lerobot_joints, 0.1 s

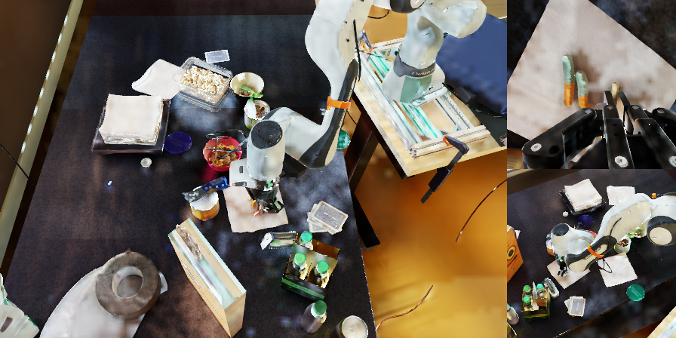R joints 11 48 15 -96 -18 141 8, 613 278 16, -1 0 -100, -46 89 0, 9. Camera 811 755 1016, -18 -51 -84, -95 32 1
{"j1.pos": 10.6, "j2.pos": 47.8, "j3.pos": 14.5, "j4.pos": -96.2, "j5.pos": -17.6, "j6.pos": 141.3, "j7.pos": 8.1, "grip.pos": 10}

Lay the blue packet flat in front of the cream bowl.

{"j1.pos": 10.2, "j2.pos": 46.2, "j3.pos": 14.9, "j4.pos": -97.1, "j5.pos": -17.2, "j6.pos": 140.4, "j7.pos": 7.7, "grip.pos": 0}
